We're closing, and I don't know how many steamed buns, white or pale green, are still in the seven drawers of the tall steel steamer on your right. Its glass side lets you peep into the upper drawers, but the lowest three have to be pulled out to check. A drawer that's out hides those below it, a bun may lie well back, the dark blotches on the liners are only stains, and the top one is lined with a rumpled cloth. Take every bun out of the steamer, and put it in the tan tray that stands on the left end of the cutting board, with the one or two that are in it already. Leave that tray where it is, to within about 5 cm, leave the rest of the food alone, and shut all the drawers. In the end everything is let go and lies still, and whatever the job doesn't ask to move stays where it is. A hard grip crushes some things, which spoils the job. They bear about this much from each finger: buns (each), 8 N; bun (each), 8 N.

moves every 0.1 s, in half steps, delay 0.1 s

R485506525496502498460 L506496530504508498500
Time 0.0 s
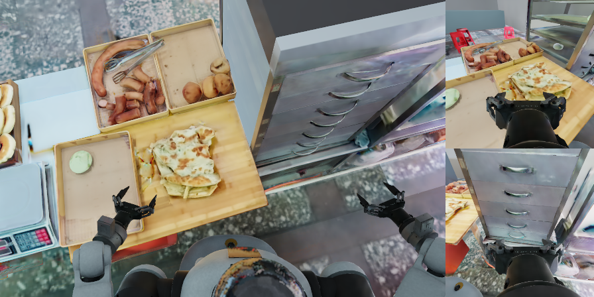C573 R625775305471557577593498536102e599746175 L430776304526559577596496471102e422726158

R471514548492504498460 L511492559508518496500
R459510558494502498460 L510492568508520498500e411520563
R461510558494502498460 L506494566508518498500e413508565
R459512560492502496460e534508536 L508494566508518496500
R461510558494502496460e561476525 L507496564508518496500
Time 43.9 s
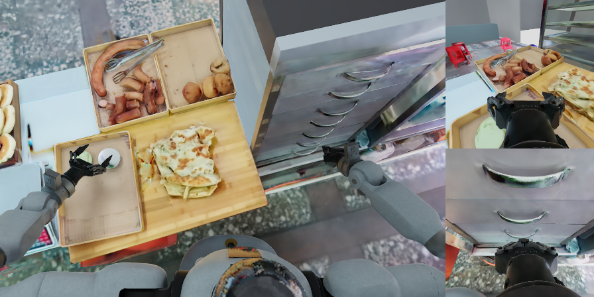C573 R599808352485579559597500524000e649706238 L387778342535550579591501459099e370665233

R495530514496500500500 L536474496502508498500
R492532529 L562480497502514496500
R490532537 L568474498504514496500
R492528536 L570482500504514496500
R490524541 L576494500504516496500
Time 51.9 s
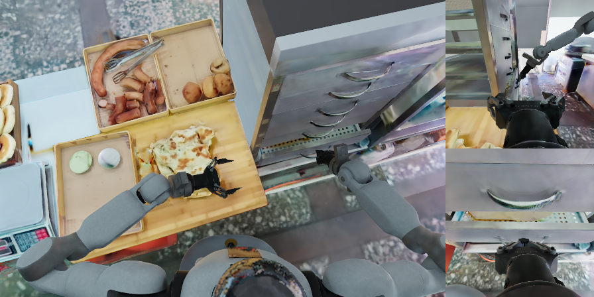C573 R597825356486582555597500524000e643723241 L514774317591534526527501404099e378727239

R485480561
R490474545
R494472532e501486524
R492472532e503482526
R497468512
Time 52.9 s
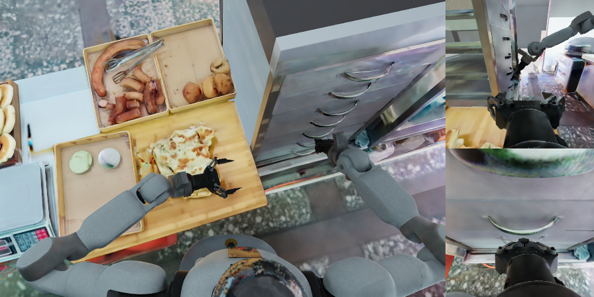C573 R595818364486581557597500524000e643722247 L514774317591534526527501404099e378727239

R504490492
R502490492
R502492492
R501494490
R500494494
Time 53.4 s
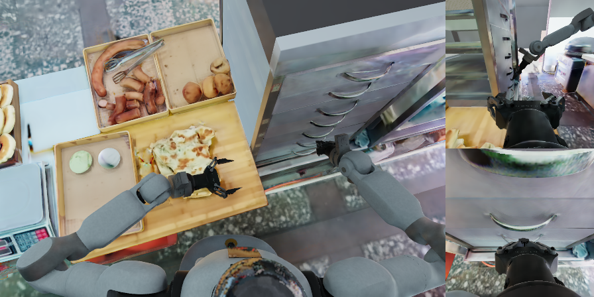C573 R596817362486581557597500524000e644718246 L514774317591534526527501404099e378727239

R500496498e504488504
Re502490506
R500496502
R500496504
R500496502
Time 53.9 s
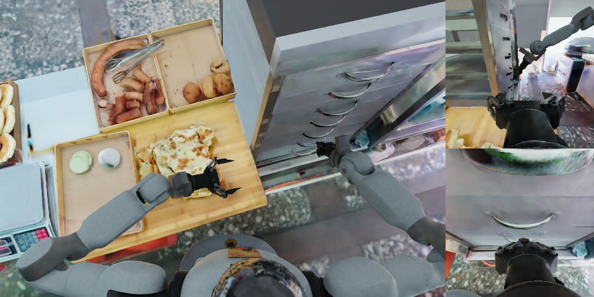C573 R596816361486581557597500524000e645716245 L514774317591534526527501404099e378727239

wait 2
R507506474
R513514445
R513520441
R504542466
R501564484
R501568486
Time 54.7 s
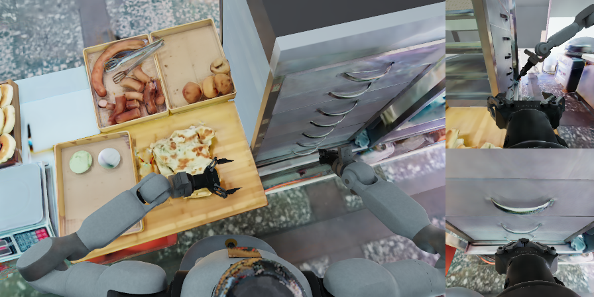C573 R599821353486580558597500524000e647714242 L514774317591534526527501404099e378727239

R502570492
R500572502
R498570500
R497562516
R494560532
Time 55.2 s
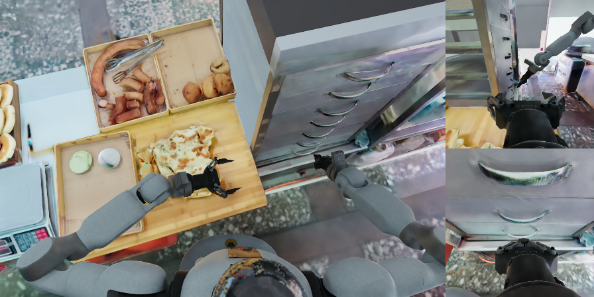C573 R598837353486581557597500524000e642723245 L514774317591534526527501404099e378727239

R493538526e475542515
R494530534e473540518
R491534549
R490536541
R495532524
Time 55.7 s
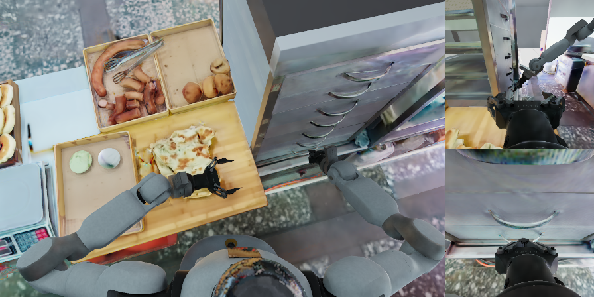C573 R596847363486581557597500524000e635733251 L514774317591534526527501404099e378727239

R501536510
R498538506
R507524474
R515510441
R517510437
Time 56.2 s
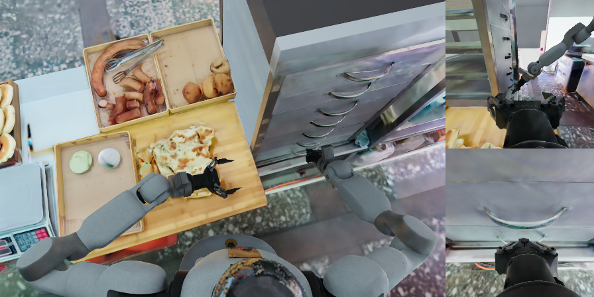C573 R595852364485579559597500524000e632736253 L514774317591534526527501404099e378727239

R520518425e519492453
R523520413494500498500e521488445
R525520405494500498500
R525520405494500496500
R525520403494500496500
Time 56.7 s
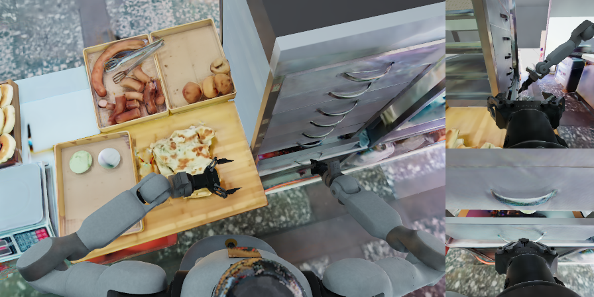C573 R599851350485578560597500524000e638732242 L514774317591534526527501404099e378727239

R525520405492498498500
R525522405492498498500
R525520403494500498500e516474457
R525520403494500496500e516476457
R525522401492500496500
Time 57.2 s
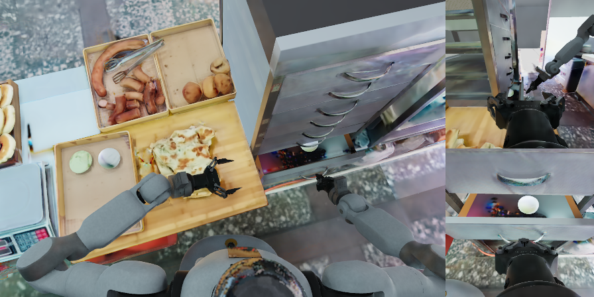C573 R603850333485578560597500525000e643724233 L514774317591534526527501404099e378727239

R525522401492500498500
R525520401492500498500
R527520398492500498500
R527520398492500496500
R525522401492500496500
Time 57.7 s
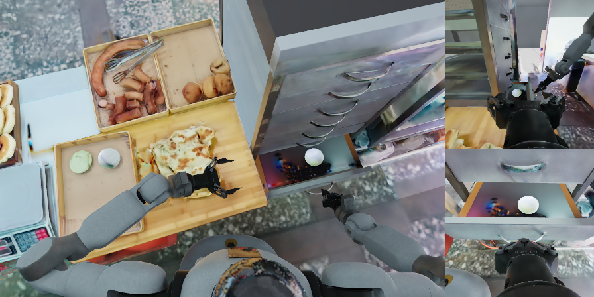C573 R608850315484578561597500524000e647716227 L514774317591534526527501404099e378727239

R525520399492500498500
R526520396492500498500
R525522401492500496500e505478478
R518522425492500496500e501488482
R516520433490500497500
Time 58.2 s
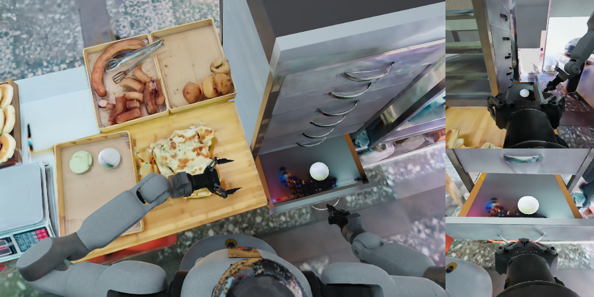C573 R612850299485578561597500524000e649710223 L514774317591534526527501404099e378727239

R517516439492500498500
R515514443
R513514449494500498500
R512514455494500498500
R512514457494500498500
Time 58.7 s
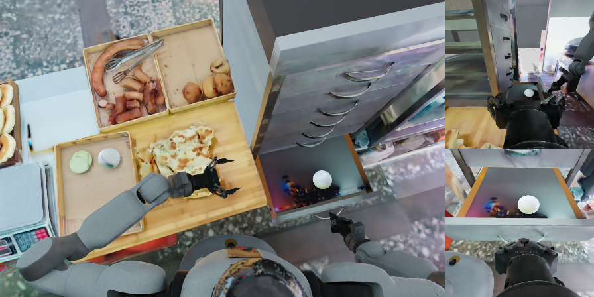C573 R614851291485579560597501524000e649708222 L514774317591534526527501404099e378727239

R512514459494500496500
R510514461494500496500
R510514463494500498500
R510514461494500498500
R510514463494500498500
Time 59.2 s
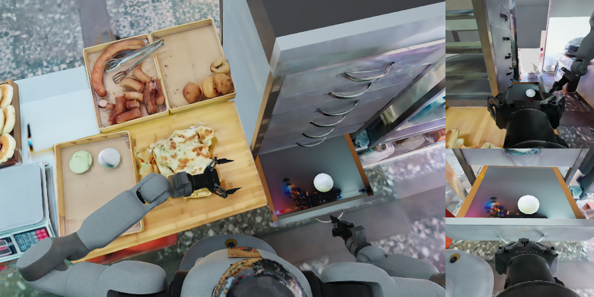C573 R614851288485579560597500524000e649706222 L514774317591534526527501404099e378727239

R508514468494500498500
R508514471494500498500
R507514474494500498500
R509514473494500498500
R509514473494500498500
R509514473494500498500
R509514473494500498500
R509514473494500498500
R507484480494500498540
R505454484494500498540
R502446494496498498540
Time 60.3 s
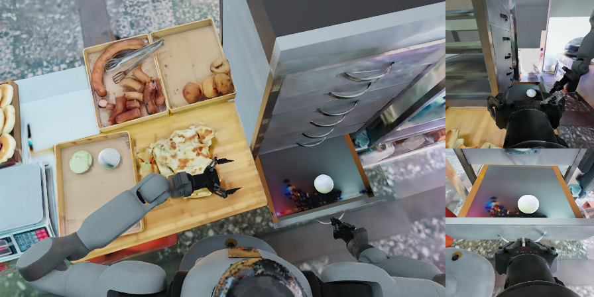C573 R616849285485580558597500524017e650703222 L514774317591534526527501404099e379728239

R492438504500498500540 L520500499502496496500
R496432506500498500540 L540502500503490490500
R496428506500498500540 L554502491503490486500
R496448504500498500535 L538502490504494492500
R500470528498488500522 L542504496504496494500
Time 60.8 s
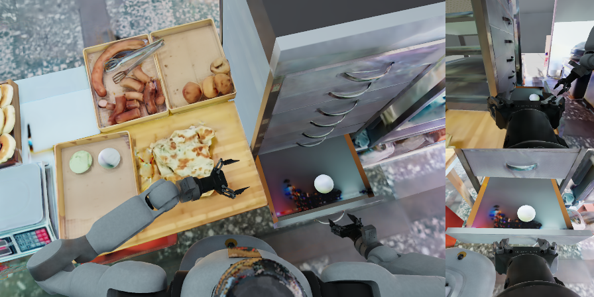C573 R616833286485581557597500525086e652687226 L521774317590528533533502406099e382734238

R505478554498476500510 L556506503506496494500
R516476569502476498500 L558508499506496494500
R520498567502482498500 L550512503506496498500e542550496
R514518567500484498500 L552514505506496498500e546552497
R512524567500486498500 L550514505
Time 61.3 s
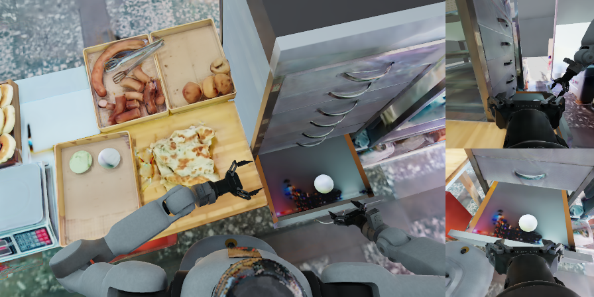C573 R616830298475582552591501542102e652685227 L534776318590522537537506407099e391745239

R509514548502492500500 L530512502502498500500
R506516536 L522508505
R501524526500498500500 L524508505504500502500
R500522528 L526506505
R501518524 L520506505
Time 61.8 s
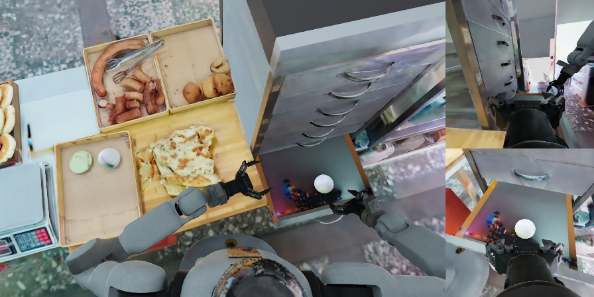C573 R617835308472582550588500548102e651695225 L542779319590521539538509408099e398752240

R501514520 L516504503
R501512514 L512504501502498500500
R501510512 L510504501e514512495
R501508510500498500500 L510504499
R499508510 L510504501
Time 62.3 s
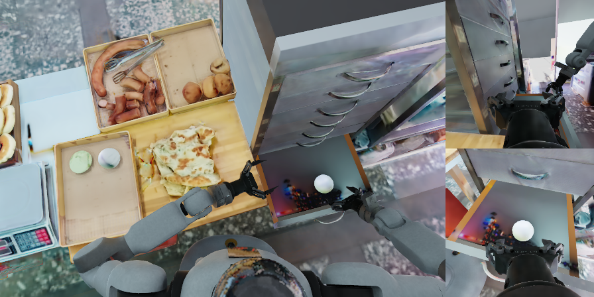C573 R617838312472582550588500548102e651701225 L546780320589521540539510408099e402754241

R501508512e496522492 L508504502502500502500
R499508510e495522490 L508502502
R500508504 L506500500
R502506498
R500504498
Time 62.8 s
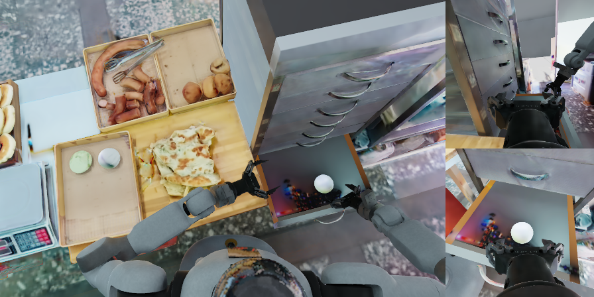C573 R617839314472582551587500548102e650705224 L548780320589521540539511408099e403756241

R500502498
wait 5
R491526515
R484548531
R485532527
R491528527
R491536525
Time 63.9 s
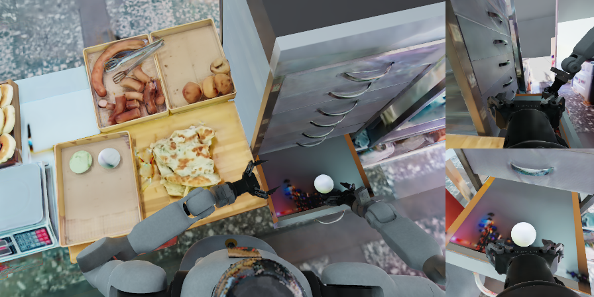C573 R615846318472582550587500549102e647714225 L548780320589521540539511408099e403756241

R485536525
R495520514
R497516514
R497518512
R493518512
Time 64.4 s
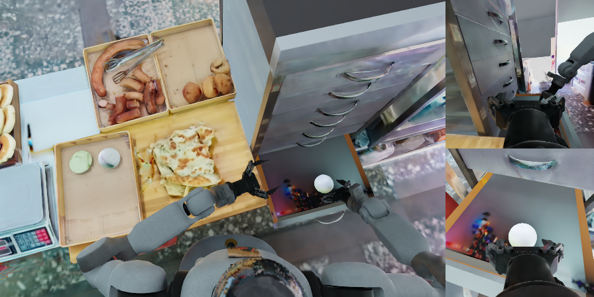C573 R613853322472582550587500548102e644723226 L548780320589521540539511408099e403756241

R497514510
R497512510
R496510508
R496510506
R496510506
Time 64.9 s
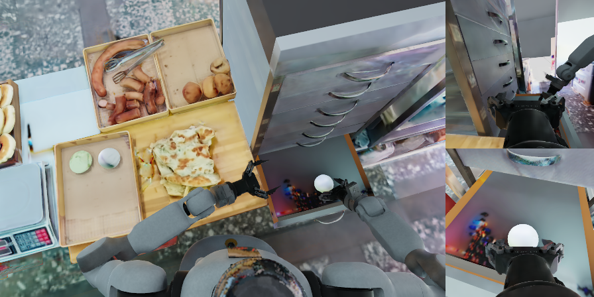C573 R611856324472582550588500548102e642727228 L548780320589521540539511409099e403756241

R496510506
R498506506
hold
hold
hold
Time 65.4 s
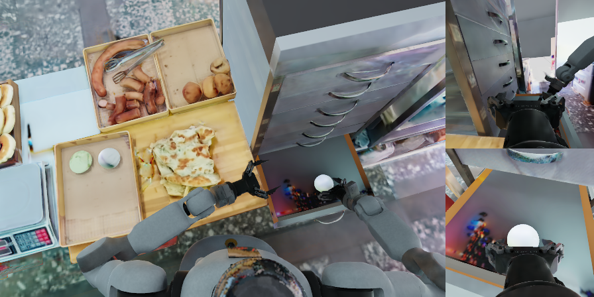C573 R611858325472582550588500548102e641729228 L548780320589521540539511409099e403756241

hold
R498500500500500500495
R500500500500500500495
R500500500500500500495
R500498500500500500495
R500498500500500500495
R500500500500500500495
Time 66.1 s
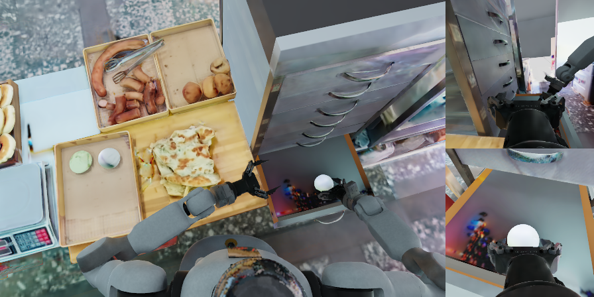C573 R611858325472582550588500548095e641729228 L548780320589521540539511409099e403756241

R500500500500500500495
R500500500500500500495
R500500500500500500495
R500500500500500500495
R500500500500500500495
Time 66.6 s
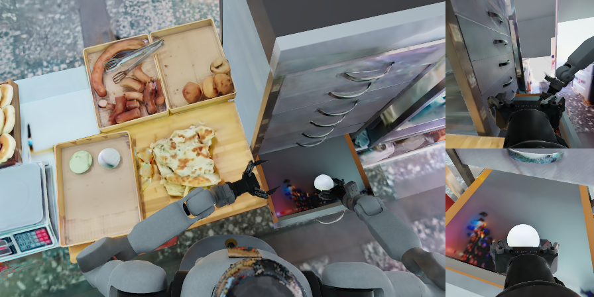C573 R611858325472582550588500548087e641729228 L548780320589521540539511409099e403756241

R500500500500500500495
R500500500500500500495
R500500500500500500495
R500500500500500500495
R500500500500500500495
